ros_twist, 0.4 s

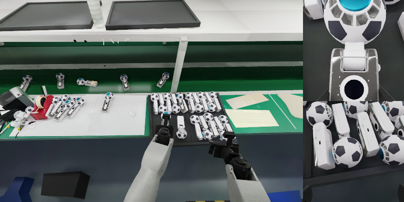R 448 -303 147, 76 -9 -64, -12 -99 0, 89. L 575 -21 83, 69 -11 -72, -16 -99 0, 42. Base. Camera 161 59 862, 63 0 -78, 0 -100 0

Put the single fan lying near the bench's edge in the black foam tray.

right_twist: {linear: {x: 0.000, y: 0.000, z: 0.000}, angular: {x: 0.00, y: 0.00, z: 0.00}}
right_gripper: {position: 0.089}
left_twist: {linear: {x: 0.000, y: -0.032, z: -0.008}, angular: {x: 0.01, y: -0.03, z: 0.00}}
left_gripper: {position: 0.036}
cmd_vel: {linear: {x: 0.000, y: 0.000}, angular: {z: 0.000}}
